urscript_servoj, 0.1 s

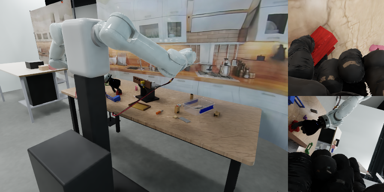R joints -44 -47 47 -69 44 -14 72, 432 -108 353, -70 69 17, -60 -71 38, 61, tips -26 -114 197, -25 -190 196, 6 -121 123, 17 -127 123, 27 -118 106. L joints 81 -35 -53 -90 102 -23 4, 435 266 19, 21 16 -96, 63 -78 1, 22, tips -2 120 195, -10 156 199, 3 115 136, 20 117 137, 34 114 113. Camera -528 -766 485, 75 57 -34, 60 -80 0
servoj([-0.7706, -0.8206, 0.8228, -1.1999, 0.7600, -0.2432, 1.2501]) # right
rq_move(90) # right
set_thumb([-0.026, -0.114, 0.197]) # right
set_index([-0.025, -0.190, 0.196]) # right
set_middle([0.006, -0.121, 0.123]) # right
set_ring([0.017, -0.127, 0.123]) # right
set_little([0.027, -0.118, 0.106]) # right
servoj([1.4209, -0.6173, -0.9181, -1.5758, 1.7783, -0.3992, 0.0782]) # left
rq_move(194) # left
set_thumb([-0.002, 0.120, 0.195]) # left
set_index([-0.010, 0.156, 0.199]) # left
set_middle([0.003, 0.115, 0.136]) # left
set_ring([0.020, 0.117, 0.137]) # left
set_little([0.034, 0.114, 0.113]) # left

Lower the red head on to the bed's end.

rq_move(87) # right
servoj([1.4188, -0.6197, -0.9169, -1.5757, 1.7785, -0.4002, 0.0758]) # left
rq_move(220) # left
set_thumb([0.000, 0.122, 0.194]) # left
set_index([-0.009, 0.153, 0.198]) # left
set_little([0.033, 0.114, 0.113]) # left
